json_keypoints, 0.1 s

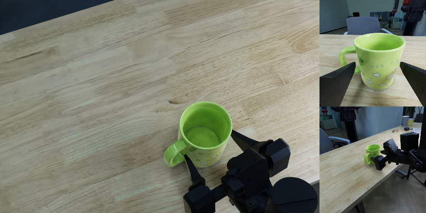R 477 -47 53, 96 14 -24, 14 -99 -2, 86. Camera 273 132 721, 41 -17 -89, -38 -92 0
{"arm": {"points": [361.6, -64.2, 81.2, 469.3, 5.3, 53.5, 484.4, -99.6, 51.5]}}

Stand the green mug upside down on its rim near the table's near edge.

{"arm": {"points": [373.8, -61.5, 75.9, 482.3, 7.7, 50.5, 497.1, -97.2, 49.2]}}
